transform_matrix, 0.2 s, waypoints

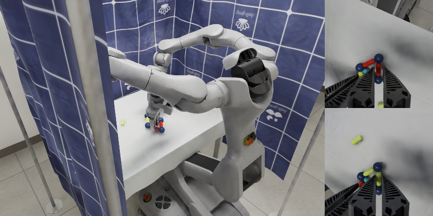R 460 46 27, -13 28 -95, 38 -87 -31, 18. L 384 101 32, 17 -9 -98, -41 90 -15, 30. Camera -465 763 889, 63 -53 -56, -65 -76 0
right matrix: 0.917 0.378 -0.129 0.460 0.399 -0.872 0.282 0.046 -0.006 -0.310 -0.951 0.027; gripper: 0.018
left matrix: -0.893 -0.414 0.175 0.384 -0.433 0.897 -0.086 0.101 -0.121 -0.152 -0.981 0.032; gripper: 0.030

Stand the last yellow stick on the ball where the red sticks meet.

right matrix: 0.917 0.378 -0.129 0.460 0.399 -0.872 0.282 0.046 -0.006 -0.310 -0.951 0.026; gripper: 0.014
left matrix: -0.892 -0.416 0.178 0.383 -0.435 0.897 -0.081 0.103 -0.125 -0.150 -0.981 0.043; gripper: 0.031
